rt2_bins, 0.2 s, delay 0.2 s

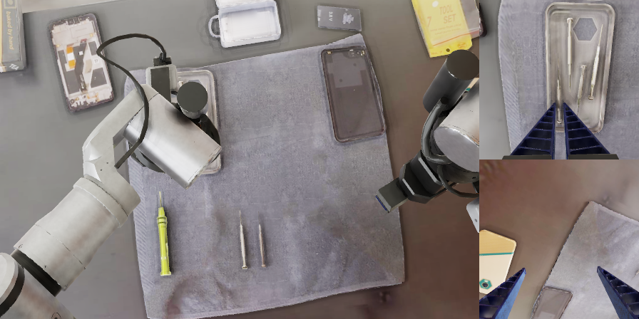R 338 -262 105, -13 1 -99, -40 91 6, 103. L 468 68 20, 26 -1 -97, -2 -100 1, 12. Camera 155 20 1117, 25 -4 -97, -15 -99 0

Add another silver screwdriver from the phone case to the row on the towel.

0 128 128 128 128 128 128 1 129 128 129 128 127 128 255
